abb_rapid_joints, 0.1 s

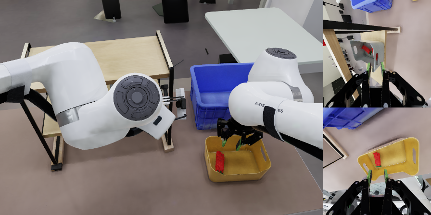R joints 0 -30 9 -151 14 121 26, 370 -308 122, 1 12 -99, -41 -90 -12, 42. L joints -56 -10 1 -121 45 128 12, 433 -13 284, 67 1 -74, -74 -1 -67, 36. Camera -69 -11 806, 68 -11 -73, -16 -99 0
T_ROB_R: MoveAbsJ [0.3,-29.6,9.4,-150.6,14.4,121.3,25.8], vmax, fine, tool0;
T_ROB_R: g_MoveTo 42.5;
T_ROB_L: MoveAbsJ [-55.7,-10.4,1.5,-121.1,45.1,127.7,12.0], vmax, fine, tool0;
T_ROB_L: g_MoveTo 35.8;

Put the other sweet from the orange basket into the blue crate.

T_ROB_R: MoveAbsJ [0.8,-30.4,9.5,-151.7,14.8,121.8,25.9], vmax, fine, tool0;
T_ROB_R: g_MoveTo 41.8;
T_ROB_L: g_MoveTo 36.0;
